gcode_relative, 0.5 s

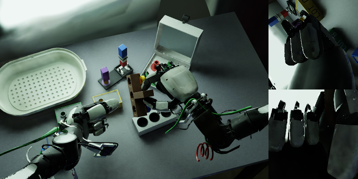R 397 -24 187, 30 92 -27, -87 14 -46, 17, tips 42 94 67, 45 51 72, 24 75 5, 38 73 -10, 51 70 -25. L 427 71 132, 58 -80 17, 53 21 -82, 47, tips 34 -105 77, 36 -32 80, 22 -73 12, 37 -72 -1, 51 -71 -14. Camera -18 164 1008, 46 -17 -87, -35 -94 0

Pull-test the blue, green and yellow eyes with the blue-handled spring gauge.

T1 G91 G1 X-22.5 Y-27.9 Z3.9 A-2.6 B1.6 C-0.4 S0.0
T2 G91 G1 X17.9 Y-5.2 Z4.5 A7.3 B-7.8 C-11.6 S45.6
